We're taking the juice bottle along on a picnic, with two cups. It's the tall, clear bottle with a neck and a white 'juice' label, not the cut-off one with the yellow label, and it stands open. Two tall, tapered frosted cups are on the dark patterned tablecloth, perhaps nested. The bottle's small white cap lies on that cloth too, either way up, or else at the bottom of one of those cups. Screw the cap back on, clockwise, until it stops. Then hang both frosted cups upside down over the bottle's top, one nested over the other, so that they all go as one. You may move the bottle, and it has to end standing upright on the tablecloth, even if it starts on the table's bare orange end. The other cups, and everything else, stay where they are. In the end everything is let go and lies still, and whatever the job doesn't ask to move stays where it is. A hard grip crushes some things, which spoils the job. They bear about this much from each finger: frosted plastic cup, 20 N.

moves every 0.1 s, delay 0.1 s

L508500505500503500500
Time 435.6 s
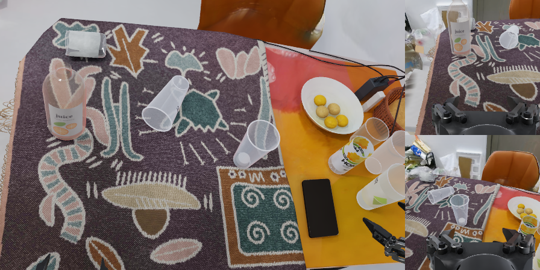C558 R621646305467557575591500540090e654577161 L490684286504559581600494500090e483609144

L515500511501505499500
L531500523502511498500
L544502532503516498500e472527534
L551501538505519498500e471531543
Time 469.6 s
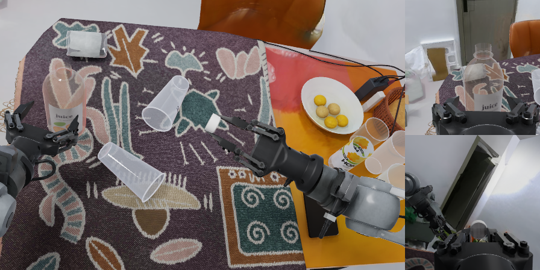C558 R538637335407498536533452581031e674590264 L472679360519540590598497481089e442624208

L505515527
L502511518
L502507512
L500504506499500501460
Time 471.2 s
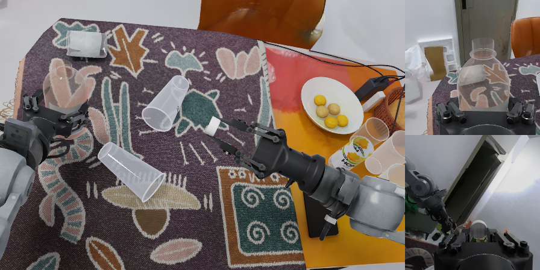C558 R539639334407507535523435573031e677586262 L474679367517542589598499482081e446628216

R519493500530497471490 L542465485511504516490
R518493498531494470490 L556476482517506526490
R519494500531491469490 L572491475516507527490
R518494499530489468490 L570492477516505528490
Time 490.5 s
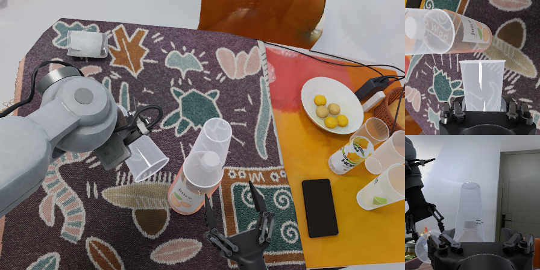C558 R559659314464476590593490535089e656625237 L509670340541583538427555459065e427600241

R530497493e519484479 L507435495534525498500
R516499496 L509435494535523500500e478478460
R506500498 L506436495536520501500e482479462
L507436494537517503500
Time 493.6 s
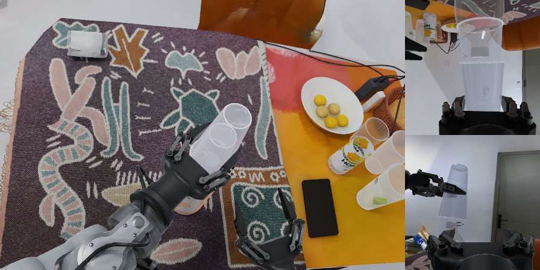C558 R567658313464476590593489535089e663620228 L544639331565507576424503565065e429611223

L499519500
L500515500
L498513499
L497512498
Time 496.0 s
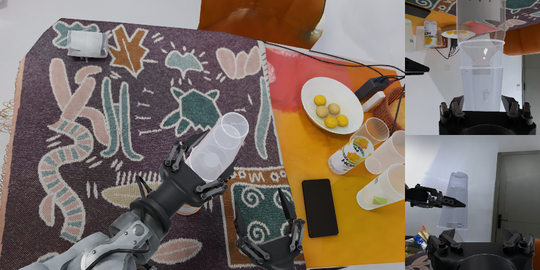C558 R567658313464476590593489535089e663620228 L545646330564508576423503564078e430613222

L489497492501500500505
L481496482
L477493474
L468492470
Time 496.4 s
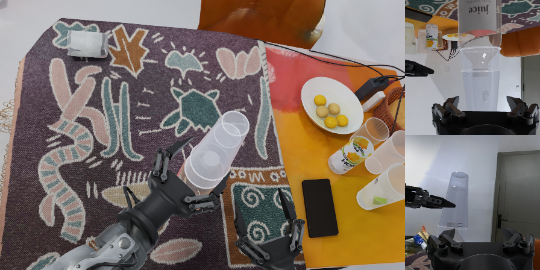C558 R567658313464476590593489535089e663620228 L539647324564509576423503564089e426608218

L462489469
L460488475
L462488479
L472490487
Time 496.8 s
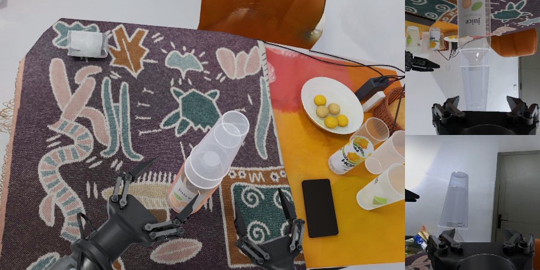C558 R567658313464476590593489535089e663620228 L524644312564509576423503564089e418594209

L483493492
L494493497
L498495500e500499495
L500495501e501501495
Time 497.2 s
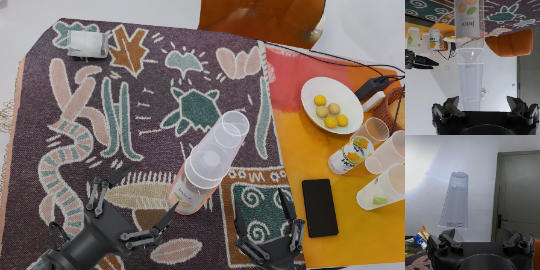C558 R567658313464476590593489535089e663620228 L517643309564509576423503564089e414586206

L500496501
L502496501
L502496501
L501496501
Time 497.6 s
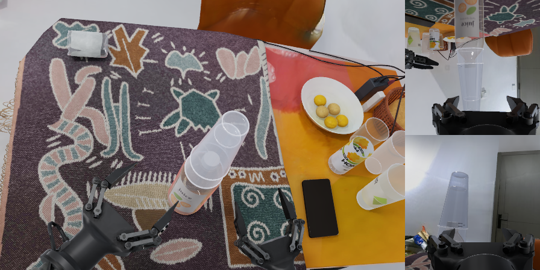C558 R567658313464476590593489535089e663620228 L517643309564509576423503564089e415587205

L501496501
L501496501
L501496501
L501496501
L501496501
L501497500
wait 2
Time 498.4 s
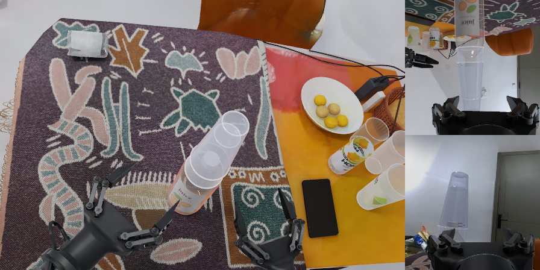C558 R567658313464476590593489535089e663620228 L517642309564509576423503564089e415587205

hold
hold
hold
hold
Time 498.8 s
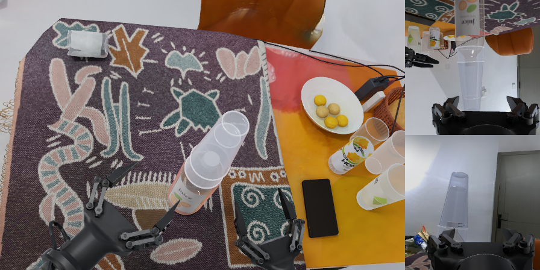C558 R567658313464476590593489535089e663620228 L517642309564509576423503564089e415587205

hold
hold
hold
hold
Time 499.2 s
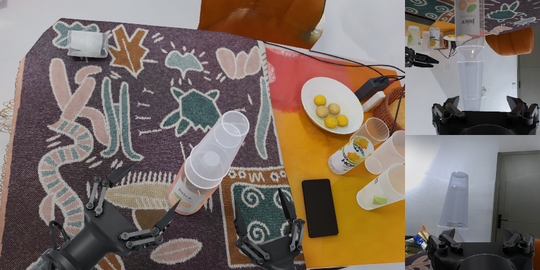C558 R567658313464476590593489535089e663620228 L517642309564508576423503564089e415587205

hold
hold
hold
hold
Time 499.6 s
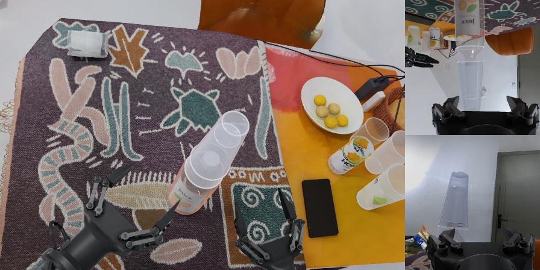C558 R567658313464476590593489535089e663620228 L517642309564508576423503564089e415587205

done
